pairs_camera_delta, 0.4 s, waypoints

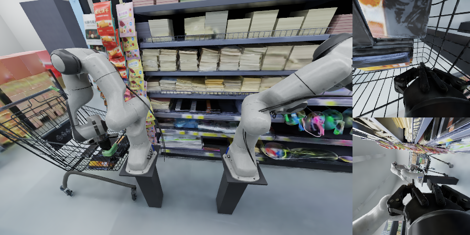R 481 -59 890, -100 3 6, 6 77 64, 48. L -478 311 945, 26 93 25, 91 -15 -39, 1. Camera 689, -6 -81 -58

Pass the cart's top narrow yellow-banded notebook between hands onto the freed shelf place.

R: position x=-33 y=+14 z=-24 rotation rx=-3.1 ry=-7.9 rz=-5.8 grip=+1 | L: position x=-1 y=+13 z=+16 rotation rx=-0.4 ry=-0.5 rz=+0.7 grip=+1
